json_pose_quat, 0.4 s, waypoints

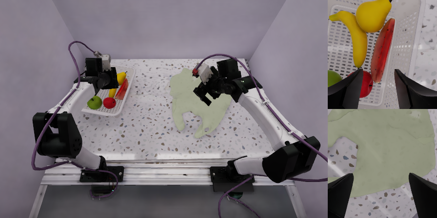R 338 -188 221, 57 34 -75, 75 -59 30, 87. L 429 286 163, 74 -5 -67, 0 -100 7, 48. Camera -119 13 850, 50 0 -87, 0 -100 0
{"right": {"position": [0.338, -0.188, 0.221], "rotation": [0.014, -0.818, -0.452, -0.355], "gripper": 0.087}, "left": {"position": [0.429, 0.286, 0.163], "rotation": [0.033, 0.915, 0.016, 0.402], "gripper": 0.048}}

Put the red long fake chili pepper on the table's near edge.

{"right": {"position": [0.294, -0.238, 0.227], "rotation": [0.070, -0.894, -0.271, -0.350]}, "left": {"position": [0.459, 0.274, 0.147], "rotation": [0.077, 0.915, -0.142, 0.369]}}
